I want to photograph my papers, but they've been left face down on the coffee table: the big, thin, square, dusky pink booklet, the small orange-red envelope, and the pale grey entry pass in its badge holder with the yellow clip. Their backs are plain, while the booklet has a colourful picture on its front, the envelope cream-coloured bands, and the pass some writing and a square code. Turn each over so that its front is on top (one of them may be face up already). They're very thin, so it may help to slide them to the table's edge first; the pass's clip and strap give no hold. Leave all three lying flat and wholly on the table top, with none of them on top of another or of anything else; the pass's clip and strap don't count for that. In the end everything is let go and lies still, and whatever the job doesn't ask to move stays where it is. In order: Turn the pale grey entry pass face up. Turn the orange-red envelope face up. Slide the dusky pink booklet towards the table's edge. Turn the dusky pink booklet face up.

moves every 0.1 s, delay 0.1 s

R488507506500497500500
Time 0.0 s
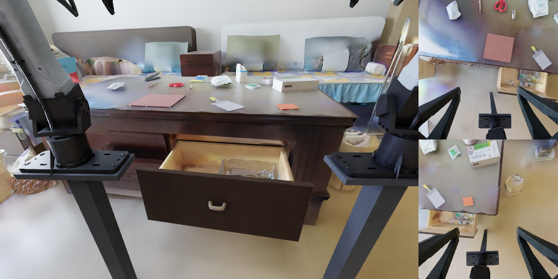C526 R599480396501590544600503491098 L420476408501587549600500498098

R477515512500495500500
R467521517500493500500
R477512514502497499500
R479509516504498499500
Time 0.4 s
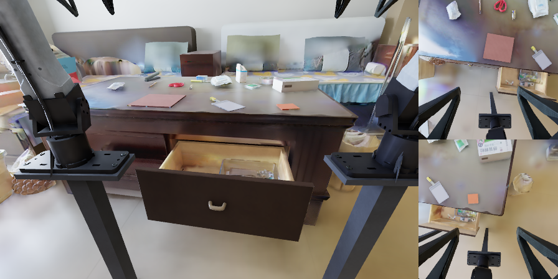C526 R590487399496592540600504502098 L420476408501587549600500498098

R478510518504498499500
R471516520503497499500
R478511517503498499500
R479513519503499499500
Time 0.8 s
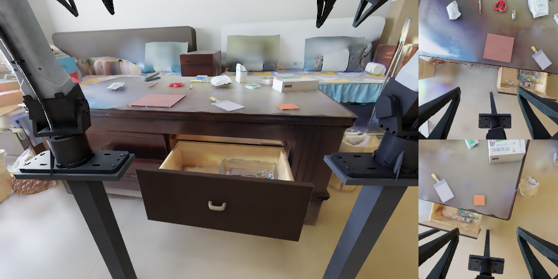C526 R580491402493591541600503508098 L420476408501587549600500498098

R477516521502498499500
R471521522502496499500
R477516519502497499500
R478515519502498499500
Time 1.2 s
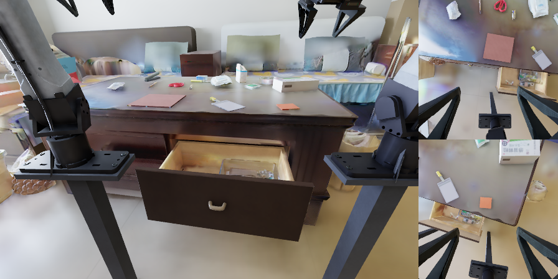C526 R572497407491591539599503515098 L420476408501587549600500498098

R475514521503498499500
R468520523502496499500
R476517518501497500500
R477516519502498500500
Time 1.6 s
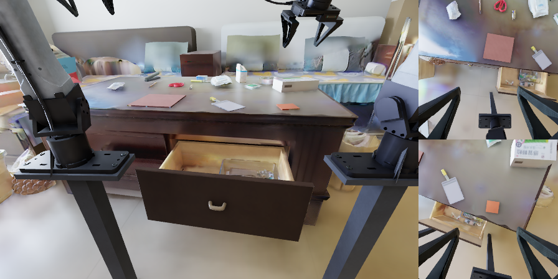C526 R563503412489592539598503521098 L420476408501587549600500498098

R475516520503497500500
R468520522502495499500
R474517518501496499500
R476517519502497499500
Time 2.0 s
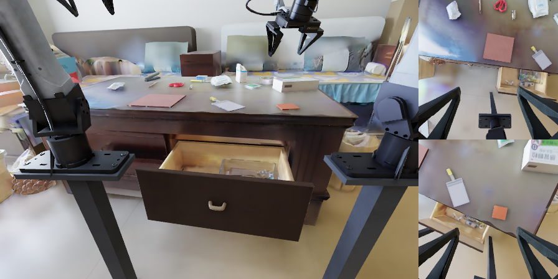C526 R554509416487592537596502527098 L420476408501587549600500498098

R474515520503497500500
R467517523503495500500
R473514519502496500500
R473512521503496500500
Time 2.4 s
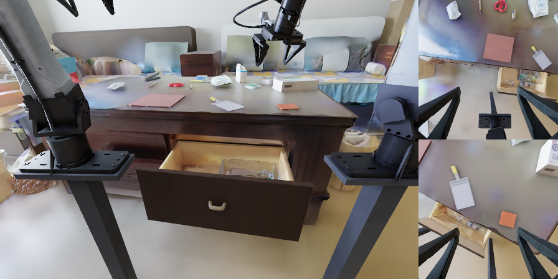C526 R545518420486593534594502533098 L420476408501587549600500498098

R470507524505496501500
R464509528505495501500
R471507523504496501500
R472509522504496501500
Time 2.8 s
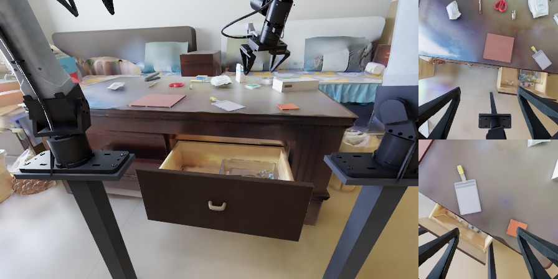C526 R537523424484593534592502539098 L420476408501587549600500498098

R470509523504495501500
R462512526504493501500
R469510521503494501500
R470512520503494501500
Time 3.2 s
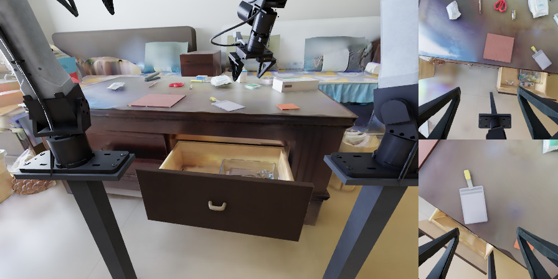C526 R528528429482593533590502543098 L420476408501587549600500498098

R469512521503493501500
R463514523503492501500
R468513518502493501500
R477515512502495501500
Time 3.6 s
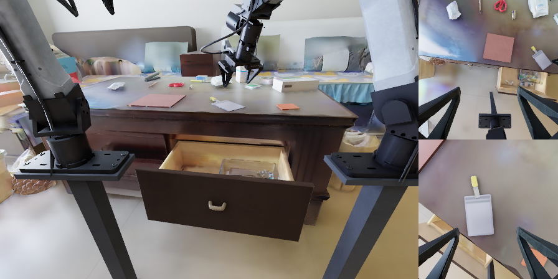C526 R520534434481593533588501548098 L420476408501587549600500498098

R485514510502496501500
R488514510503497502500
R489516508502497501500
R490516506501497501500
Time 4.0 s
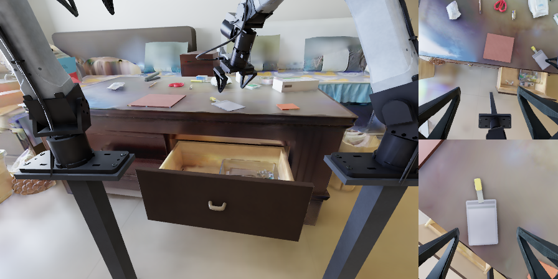C526 R517538436480592534587501549098 L420476408501587549600500498098

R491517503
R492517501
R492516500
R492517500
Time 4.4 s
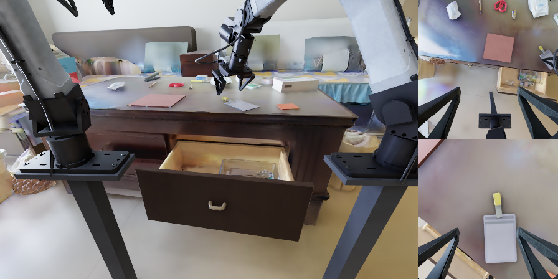C526 R516540438479592535587501550098 L420476408501587549600500498098

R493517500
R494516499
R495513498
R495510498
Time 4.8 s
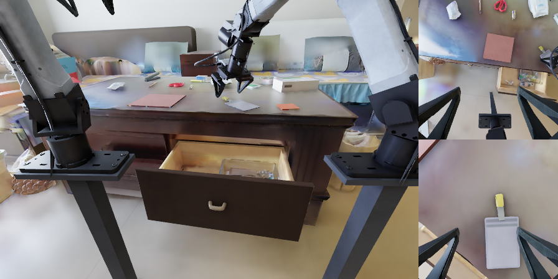C526 R515542438479591535586501550098 L420476408501587549600500498098

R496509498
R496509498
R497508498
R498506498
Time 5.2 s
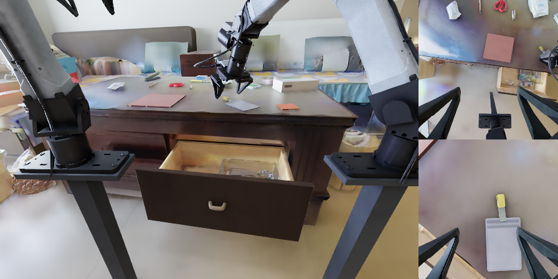C526 R515544438479592534586501551098 L420476408501587549600500498098

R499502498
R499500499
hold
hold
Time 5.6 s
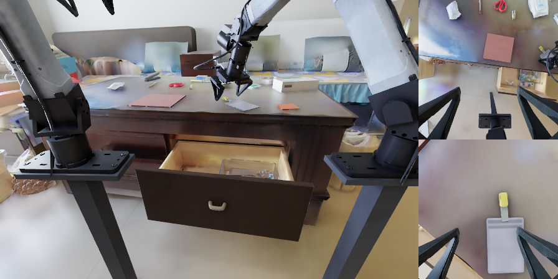C526 R514545437479592533586501552098 L420476408501587549600500498098

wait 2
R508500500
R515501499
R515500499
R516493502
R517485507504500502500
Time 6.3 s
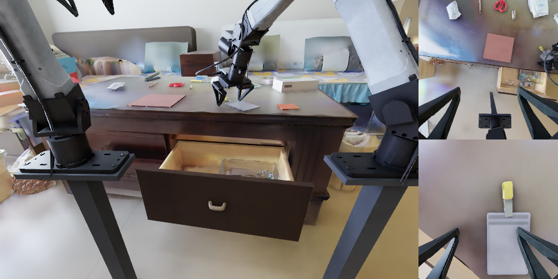C526 R517550434480593529585501553098 L420476408501587549600500498098

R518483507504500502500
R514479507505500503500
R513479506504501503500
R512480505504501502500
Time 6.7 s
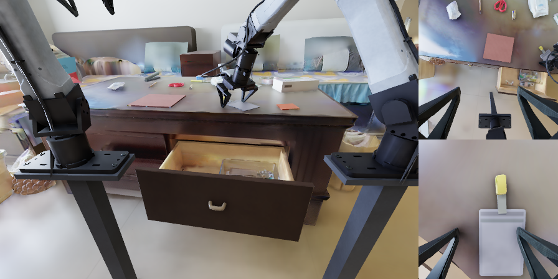C526 R520551435479593530584501554098 L420476408501587549600500498098

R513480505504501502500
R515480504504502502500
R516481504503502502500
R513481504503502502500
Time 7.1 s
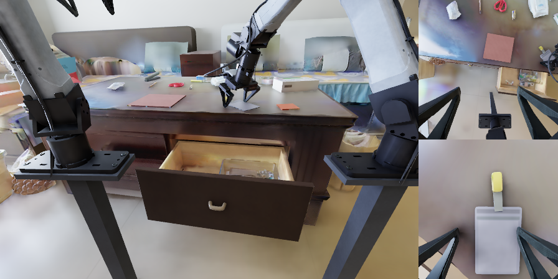C526 R523551435479593530584501554098 L420476408501587549600500498098

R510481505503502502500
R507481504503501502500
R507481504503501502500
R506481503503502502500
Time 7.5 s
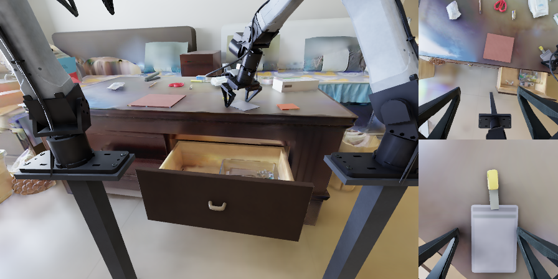C526 R524551435479593530584501554098 L420476408501587549600500498098

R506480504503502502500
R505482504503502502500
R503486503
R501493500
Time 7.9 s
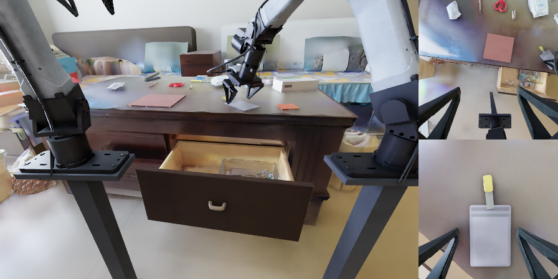C526 R525546436478592533585501553098 L420476408501587549600500498098

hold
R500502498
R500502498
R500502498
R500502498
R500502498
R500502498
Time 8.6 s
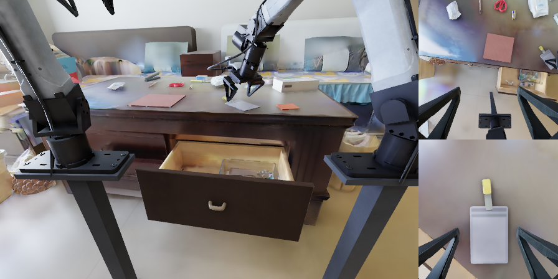C526 R525546436477591534585501553098 L420476408501587549600500498098

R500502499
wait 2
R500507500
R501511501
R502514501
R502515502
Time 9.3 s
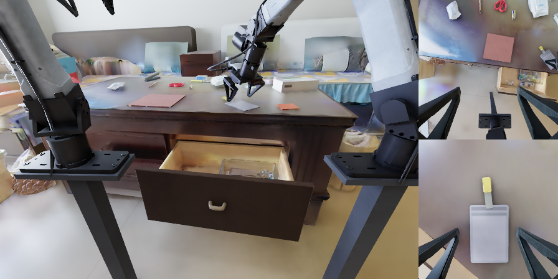C526 R526547435478592532585502553098 L420476408501587549600500498098

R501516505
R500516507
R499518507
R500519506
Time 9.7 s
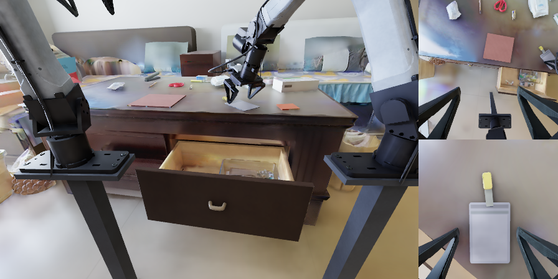C526 R526548435478592533585502553098 L420476408501587549600500498098

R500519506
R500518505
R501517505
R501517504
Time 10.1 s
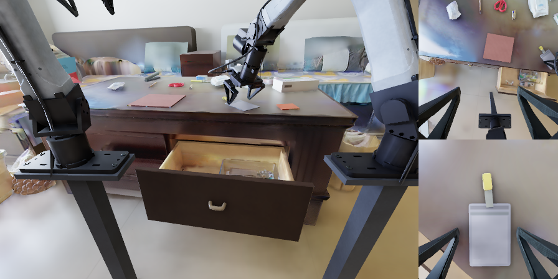C526 R526548435477592533585502553098 L420476408501587549600500498098

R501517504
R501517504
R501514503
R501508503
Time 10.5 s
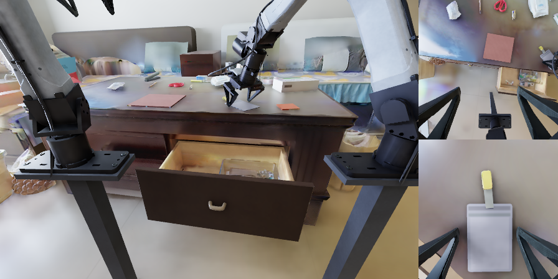C526 R526551436478592533585502553098 L420476408501587549600500498098

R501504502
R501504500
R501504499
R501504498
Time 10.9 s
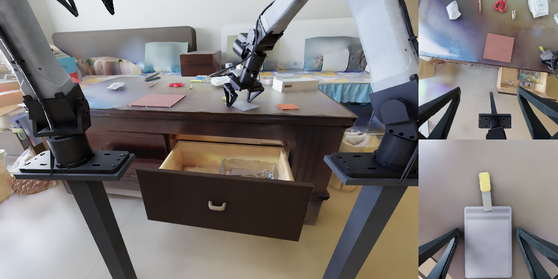C526 R525551437477591534585502553098 L420476408501587549600500498098

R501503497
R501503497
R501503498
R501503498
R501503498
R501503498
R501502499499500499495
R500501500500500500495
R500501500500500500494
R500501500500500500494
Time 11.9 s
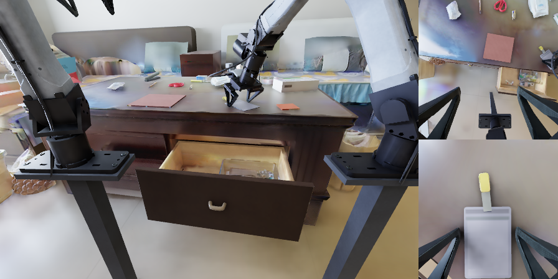C526 R526551437477591535585502553093 L420476408501587549600500498098

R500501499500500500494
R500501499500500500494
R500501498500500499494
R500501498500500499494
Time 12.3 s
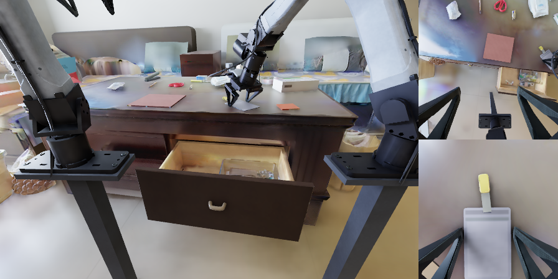C526 R525551438477591535585502553085 L420476408501587549600500498098

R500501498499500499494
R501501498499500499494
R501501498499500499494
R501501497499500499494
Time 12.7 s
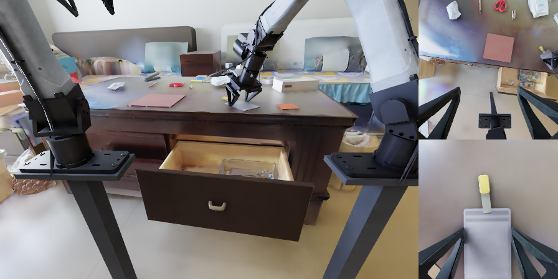C526 R525551438476591535585502553078 L420476408501587549600500498098

R501501497499500499494
R501501497499500499495
R501501497499500499507
R501501497
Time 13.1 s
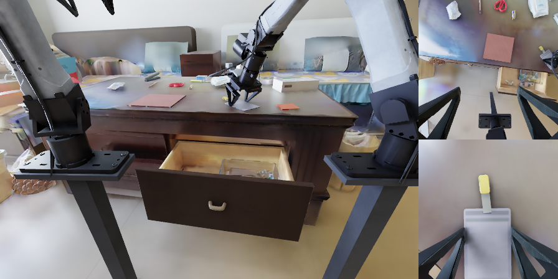C526 R525551438476591535585502553077 L420476408501587549600500498098

R501501497
R501501498
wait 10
R502489496 L512506505499500494500
R503477494 L524511509499501487500
R504465492 L534516513498501481500
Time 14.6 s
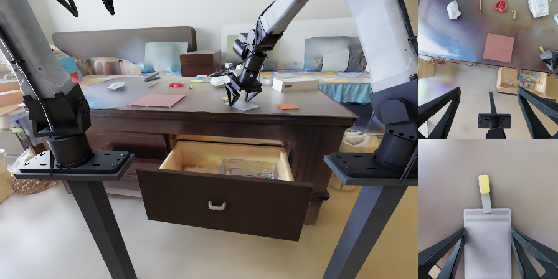C526 R525551438477591535585502553077 L422479409505588547600495499098

R506453490 L541517517499501477500
R502445494499502508500 L544515519499501476500
R497437503501505516500 L545513520500501475500
R489436514503507525500 L546512520500501474500
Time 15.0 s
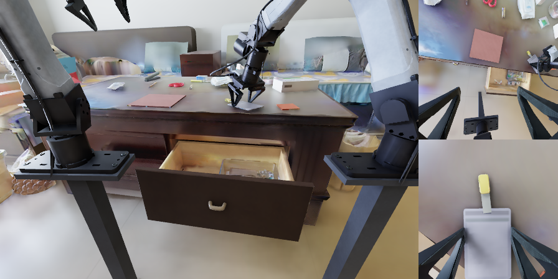C526 R528550431478594525585506552077 L431485412520587545598478499098

R486436521504509529500 L546512520500501474500
R482438524505509532500 L547511520500501474500
R478438524505509533500 L547510520501501474500
R476437526507509534500 L547509520501501473500
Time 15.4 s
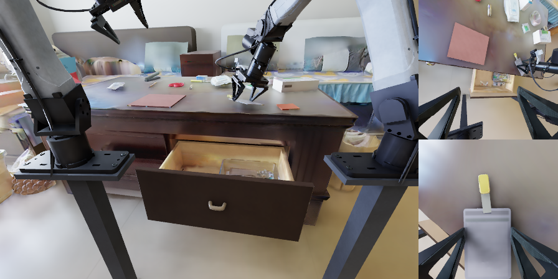C526 R527546432460590519587530538077 L445492417540581543590456500098

R475436528508509535500 L546508521501501473500
R477436529508509535500 L546507521501502473500
R478438527508509535500 L547506521501502473500
R479439525507509534500 L547505521501502473500
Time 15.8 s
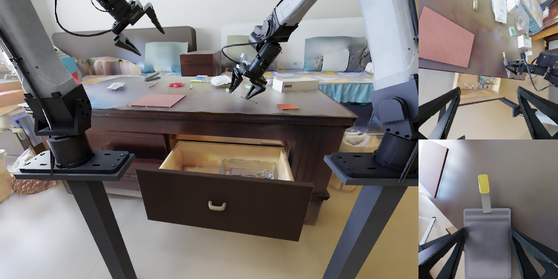C526 R524542436444580521582550527077 L455498421555573542579439502098

R479439524508509534500 L547504521502502473500
R480437525508509534500 L546503521502502473500
R481436526509509534500 L546502520502503473500
R482433527509508534500 L546501520502503473500
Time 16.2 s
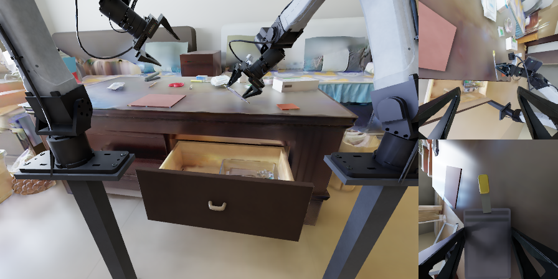C526 R520540437429567524570570512077 L467505426569560541564423505098

R483433527510508534500 L546500520503503473500
R484434526510508534500 L545499519503503473500
R485436524509508534500 L545497519504503472500
R485437524509508534500 L544495519504503472500
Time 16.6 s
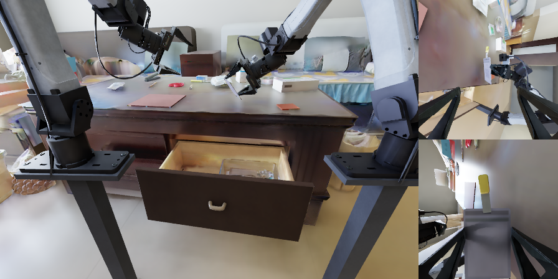C526 R516535441418549531551586500077 L479511431580545540546411508098

R486438523509508533500 L544494519505503472500
R488443522509507531500 L541491517505503474500
R490446518509506528500 L536488514506503476500
R491446516510504525500 L530485510506503479500
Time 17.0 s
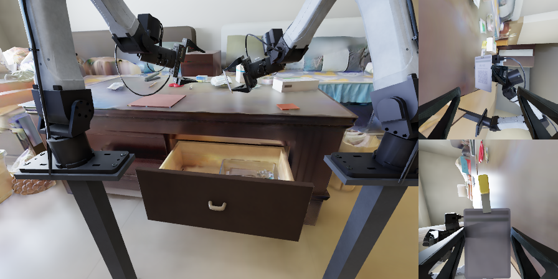C526 R513531445413530539529595491078 L491517437588527540525404510098

R492448511512502519500 L520482505507503484500
R493450509513501517500 L516485503506503487500
R494453507512501515500 L515488502505503489500
R495457507512501514500 L516494501504503490500
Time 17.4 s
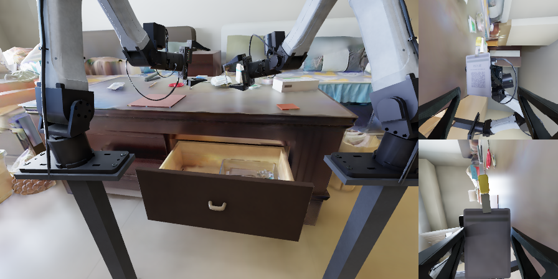C526 R512527448412518543514598488078 L496516440590514541512401508098

R495459506512501513500 L515496500503503491500
R495460505512501512500 L513493501504503492500
R495460505512502511500 L512491503505502492500
R495460504512502510500 L512491503505502493500
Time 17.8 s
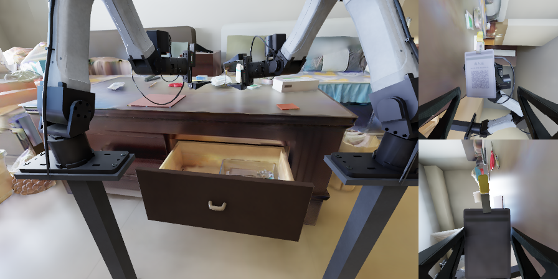C526 R512526449411513544507599486078 L499518440591509539506401509098

R495460504512502510500 L512491504505502493500
R495462504513501508500 L510488504505501495500
R497464504513501506500 L508486504506501496500
R497465503513501505500 L506486503506501497500
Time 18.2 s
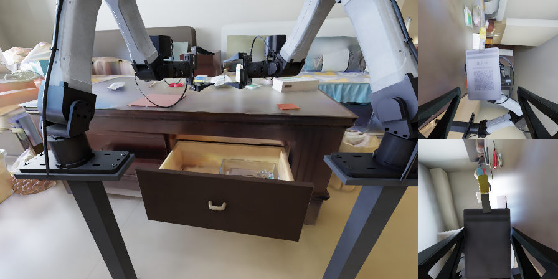C526 R511525449411510545504599485078 L500519440592507539504401509098

R497464503513501505500 L506487504506501497500
R497464503514501505500 L505488504505501497500
R498466503513501504500 L505488504505501497500
R499470503512501504500 L504491502504501498500
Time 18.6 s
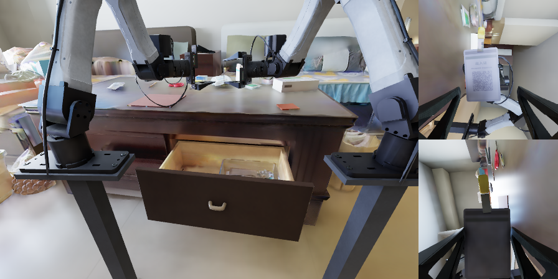C526 R510523449411507545502599488078 L501516441592504539502400507098

R500474502509501503500 L503496500
R500478502507500502500 L502500500
R500483501505500501500
R500485501504500501500
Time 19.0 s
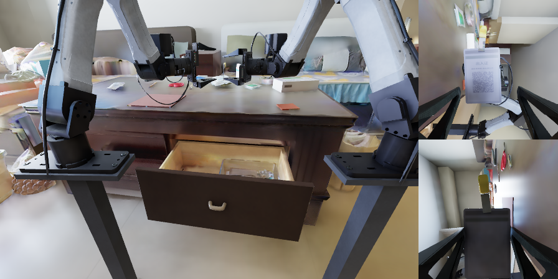C526 R510520450411503546500600494078 L502516441592503538501400505098

R500486501503500501500
R499489501
R499493501
R500498501
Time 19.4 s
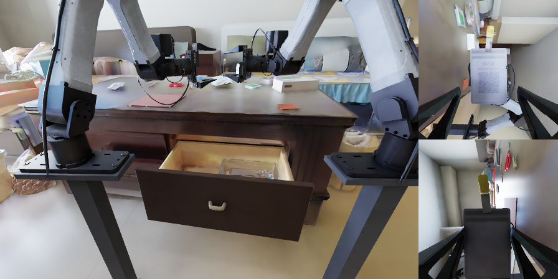C526 R510516450411501546499600497078 L502516441592503538501400505098

hold
R500502500
R500502500
R500502500
R500502500
R500502500
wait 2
R500502500
L505499499
R500502500 L510497499
L515496499501501500500
L516497500
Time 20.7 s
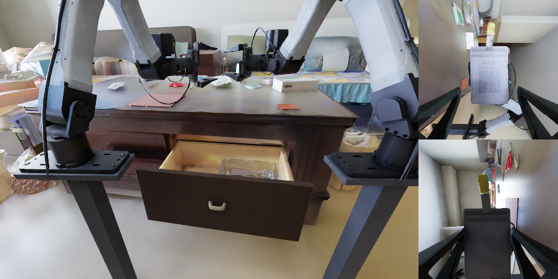C526 R510516450411501546499600497078 L505514440593501536500400503098

R500502500 L510501502
L507505504
L506508506497498501500
L507508506497498501500
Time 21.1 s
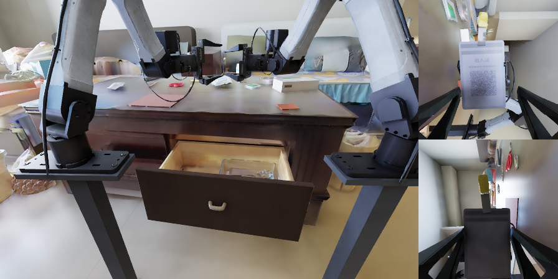C526 R510516450411501546499600497078 L508512441594500535499400501098

L508507506497498501500
L508507505497498502500
L508506506497498502500
L505507505497498502500
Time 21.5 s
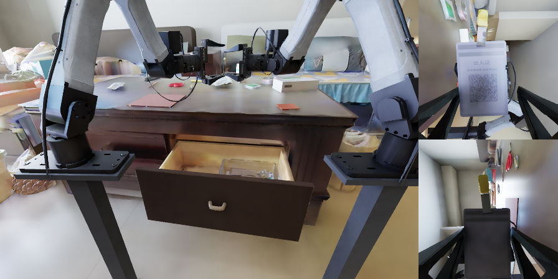C526 R510516450411501546499600497078 L511512441594500535499400501098

L503508504497498502500
L501508503497498501495
L500508503498498501495
L500507503498498501494
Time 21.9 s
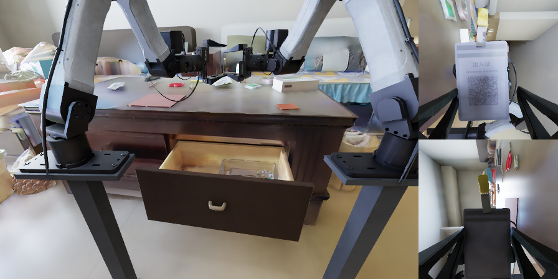C526 R510516450411501546499600496078 L511513442594501535500400502094

L500505502498498501494
L500504502499498501494
L501503501499499501494
L500503500499500501494
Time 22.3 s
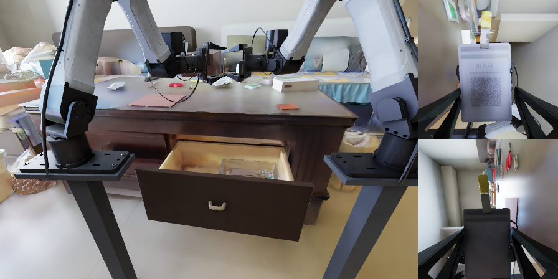C526 R510516450411501546499600496078 L511514442593501537500400503086

L500502500500500501494
L500501500500500500495
hold
hold
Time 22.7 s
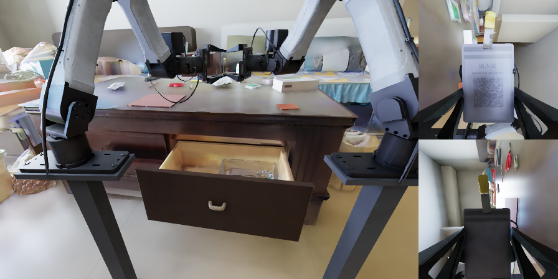C526 R510516450411501546499600496078 L511515442593502537501400504079

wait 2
L500498500501500500495
L500498500501500500495
L500498500501500500494
L500498500501500500495
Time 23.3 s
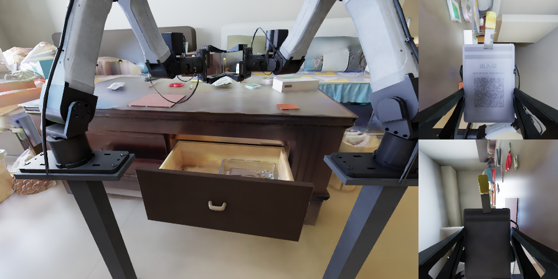C526 R510516450411501546499600496078 L511515442593503537501400504078

L500498500501500500495
L500498500501500500507
L500498500
hold
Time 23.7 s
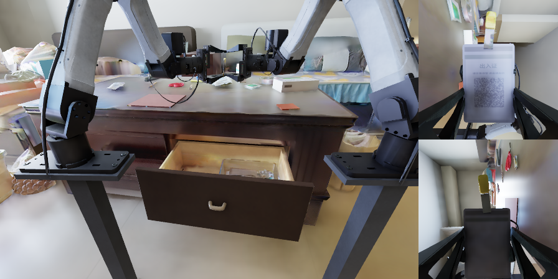C526 R510516450411501546499600496078 L511515442593503537501400504077

hold
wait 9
R500500500500500500521
R500500500501500500521
R500500500500500500513
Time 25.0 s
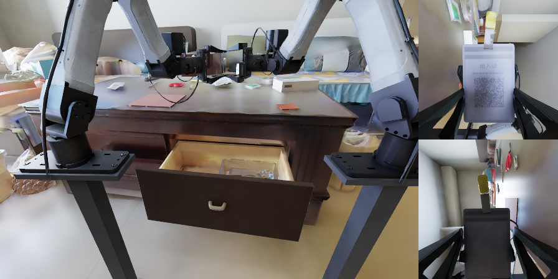C526 R510516450411501546499600496097 L511515442593503537502400503077

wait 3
R513501492500501499500 L488500500499500501500
R526501486499501499500 L476501501500501504500
R537501478499501498500 L465503502500501506500
R535494483 L466503500500501506500
